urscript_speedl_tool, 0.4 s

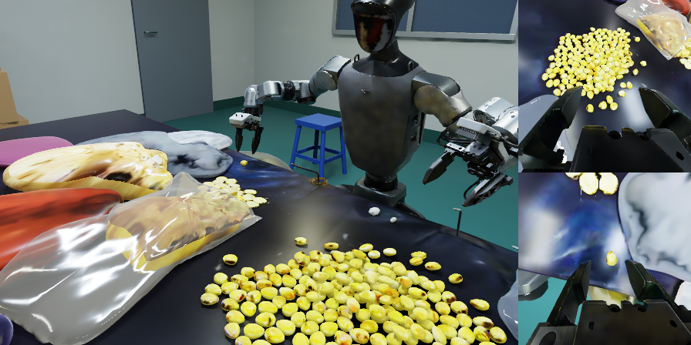R -41 383 1115, -16 94 -31, -86 3 52, 49. L 326 274 583, -76 59 -27, -37 -5 93, 82. Camera 438, 0 38 92, 100 0 0

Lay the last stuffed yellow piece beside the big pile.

speedl(in_tool([-0.003, 0.002, -0.001, 0.01, -0.01, 0.00]), a=5) # right
rq_move(99) # right
speedl(in_tool([0.000, 0.000, 0.000, 0.00, 0.00, 0.00]), a=5) # left
rq_move(0) # left
